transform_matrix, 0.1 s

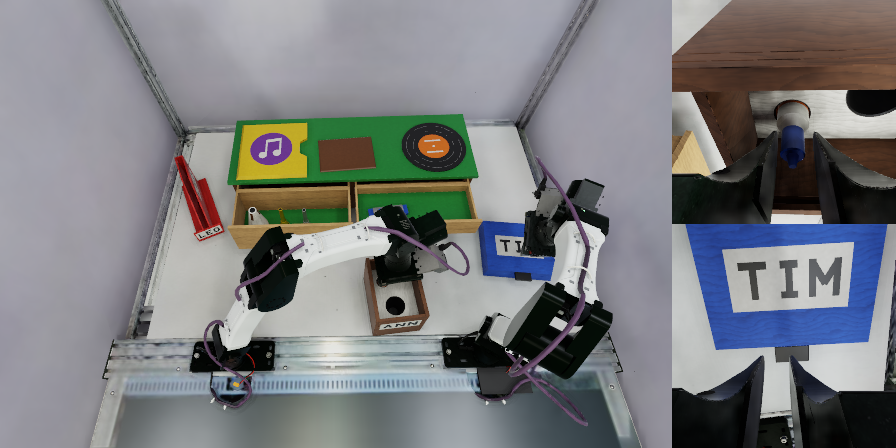R 216 -421 119, 40 -7 -91, -16 -99 0, 20. L 160 -67 97, 2 -14 -99, -100 -10 0, 29. Camera -178 35 956, 50 1 -87, -1 -100 -2
right matrix: 0.901 -0.162 0.402 0.216 -0.147 -0.987 -0.069 -0.421 0.408 0.003 -0.913 0.119; gripper: 0.020
left matrix: 0.095 -0.995 0.017 0.160 -0.986 -0.096 -0.136 -0.067 0.137 -0.004 -0.991 0.097; gripper: 0.029

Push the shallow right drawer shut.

right matrix: 0.822 -0.189 0.537 0.220 -0.159 -0.982 -0.103 -0.377 0.546 -0.001 -0.838 0.139; gripper: 0.004
left matrix: 0.128 -0.992 0.007 0.155 -0.987 -0.128 -0.095 -0.052 0.095 0.005 -0.995 0.129; gripper: 0.028
